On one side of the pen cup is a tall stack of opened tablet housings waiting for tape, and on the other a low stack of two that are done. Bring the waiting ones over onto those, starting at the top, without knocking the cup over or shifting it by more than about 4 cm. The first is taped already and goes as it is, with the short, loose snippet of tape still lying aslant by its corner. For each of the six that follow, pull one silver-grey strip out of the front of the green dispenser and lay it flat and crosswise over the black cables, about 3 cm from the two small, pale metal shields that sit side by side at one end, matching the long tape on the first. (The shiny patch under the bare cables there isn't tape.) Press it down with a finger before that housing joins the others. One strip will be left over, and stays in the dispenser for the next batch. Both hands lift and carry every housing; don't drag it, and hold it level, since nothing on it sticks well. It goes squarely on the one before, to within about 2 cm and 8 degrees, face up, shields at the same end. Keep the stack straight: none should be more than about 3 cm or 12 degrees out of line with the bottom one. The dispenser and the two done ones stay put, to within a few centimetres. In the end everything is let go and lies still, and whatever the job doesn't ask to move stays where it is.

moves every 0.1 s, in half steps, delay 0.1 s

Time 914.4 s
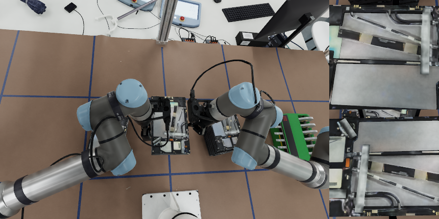C567 R558696309475597499497500600000 L516699308525597501504500400088

R444506487 L460502494
R444506487500504502500 L460502494500504498500
R446506487 L462500494
R446506487 L462500494500506498500
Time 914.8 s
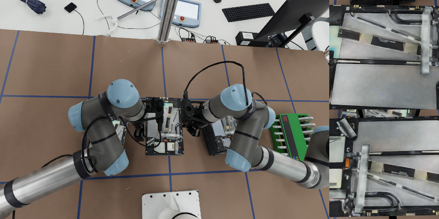C567 R552697308475597500499500600000 L510700307525597500503500400088

R446506487 L462502494500506498500
R444506487500502502500 L460502494500506498500
R444508487 L460502494500506498500
R444508487500504502500 L460502494
